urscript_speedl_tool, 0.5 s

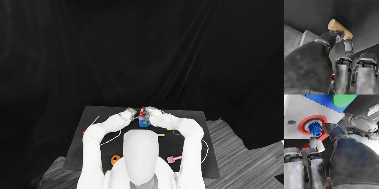R 26 1104 683, -44 89 14, -30 1 -96, 27, tips -34 -76 200, -32 -110 198, -19 -75 100, -1 -79 94, 18 -86 82. L -81 1175 703, 2 98 18, 12 -18 98, 9, tips -39 86 193, -39 103 193, -27 76 99, -7 78 93, 13 87 85. Camera 1209, 0 77 64, 100 0 0

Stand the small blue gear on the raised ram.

speedl(in_tool([-0.022, -0.001, -0.062, 0.00, 0.01, 0.00]), a=5) # right
rq_move(109) # right
set_thumb([-0.012, 0.026, 0.007]) # right
set_index([-0.012, -0.033, 0.009]) # right
set_middle([0.000, 0.000, 0.000]) # right
set_ring([0.000, 0.000, 0.000]) # right
set_little([0.000, 0.000, 0.000]) # right
speedl(in_tool([0.008, 0.005, -0.032, 0.01, -0.02, 0.00]), a=5) # left
rq_move(231) # left
set_thumb([0.000, 0.000, 0.000]) # left
set_index([0.000, 0.000, 0.000]) # left
set_middle([0.000, 0.000, 0.000]) # left
set_ring([0.000, 0.000, 0.000]) # left
set_little([0.000, 0.000, 0.000]) # left
